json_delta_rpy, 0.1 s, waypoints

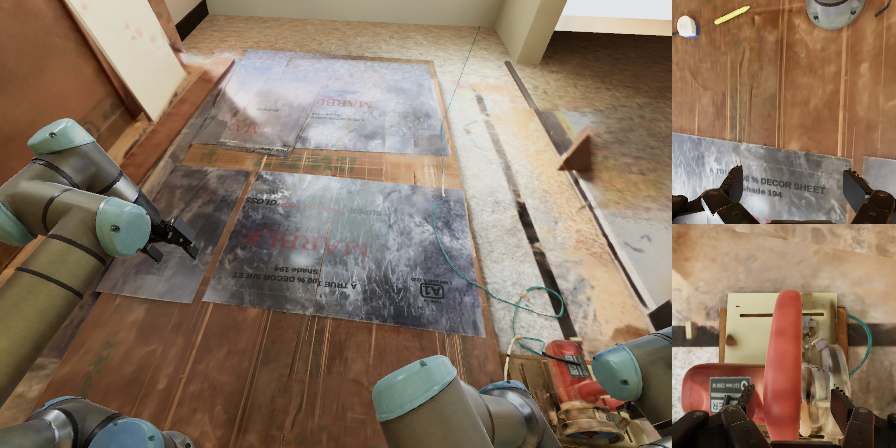R 213 -594 164, 5 -16 -99, -100 2 -5, 68. L 339 381 362, 0 -30 -95, 0 95 -30, 86. Camera -79 13 974, 67 5 -75, 9 -100 2

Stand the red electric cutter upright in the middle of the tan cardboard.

{"right": {"position": {"x": -2.5, "y": 7.7, "z": 53.0}, "rotation": {"roll": -0.2, "pitch": -0.1, "yaw": -0.1}, "grip": 0.80}, "left": {"position": {"x": 0.0, "y": 0.4, "z": 0.2}, "rotation": {"roll": 0.2, "pitch": -0.3, "yaw": -0.3}, "grip": 0.98}}
